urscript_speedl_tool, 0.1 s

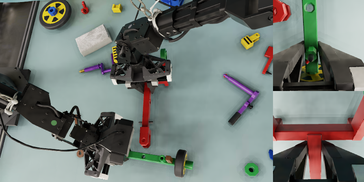R -158 676 282, -3 99 -17, 100 2 -5, 15. L -221 669 111, 32 94 -12, -20 -6 -98, 15. Camera 707, -25 89 37, 96 27 0

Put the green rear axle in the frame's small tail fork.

speedl(in_tool([0.000, 0.000, 0.000, 0.00, 0.00, 0.00]), a=5) # right
rq_move(255) # right
speedl(in_tool([0.004, -0.021, -0.011, 0.00, 0.00, 0.00]), a=5) # left
rq_move(255) # left
